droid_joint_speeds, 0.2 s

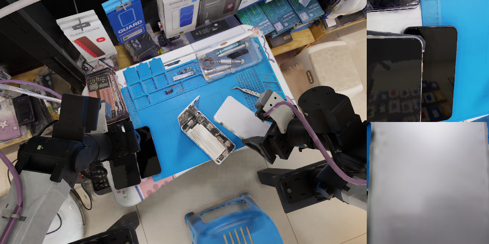R joints 27 46 34 -42 -18 1, 178 -162 155, 35 53 -77, 58 -77 -26, 78. L joints -26 85 60 -55 10 -27, 245 157 128, 8 -24 -97, -2 -97 24, 89. Camera 156 23 745, 15 -5 -99, -30 -95 0

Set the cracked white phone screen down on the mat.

[-0.15, 0.24, -0.34, 0.50, 0.15, -0.39, 0.30, -0.10, 0.22, 0.10, -0.11, -0.31, -0.02, 0.00]
